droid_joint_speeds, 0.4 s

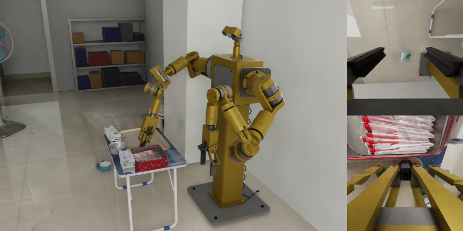R joints -21 97 32 -40 33 83 -36, 547 -48 23, 35 1 -93, 93 2 35, 0. L joints 34 49 -63 -115 -77 134 -68, 355 476 123, 2 -2 -100, -2 -100 2, 91. Camera 941 1613 866, -32 -88 -34, -94 34 0

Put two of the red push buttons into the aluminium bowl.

[-0.12, -0.20, -0.19, -0.71, 0.09, 0.32, 0.38, 1.00, 0.00, 0.00, 0.00, 0.00, 0.00, 0.00, 0.00, 0.00]
